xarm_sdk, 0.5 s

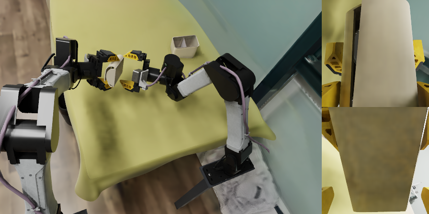R 453 -38 127, 51 86 -4, 46 -24 85, 93. L 431 9 156, 8 -95 -30, 43 -24 87, 74. Camera -106 176 780, 45 -36 -82, -37 -91 19
right.set_servo_cartesian([452.8, -37.8, 127.2, 92.6, -31.2, 148.0])
right.set_gripper_position(845)
left.set_servo_cartesian([431.0, 8.9, 156.2, 109.1, 23.1, 12.8])
left.set_gripper_position(667)

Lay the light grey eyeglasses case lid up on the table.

right.set_servo_cartesian([426.4, -93.1, 135.0, 100.2, -43.6, 136.7])
right.set_gripper_position(850)
left.set_gripper_position(625)
